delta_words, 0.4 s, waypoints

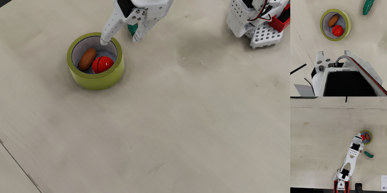R -33 401 301, -31 94 -14, 86 34 38, 46. Camera 530, -1 89 45, 100 2 0

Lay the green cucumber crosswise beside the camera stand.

done
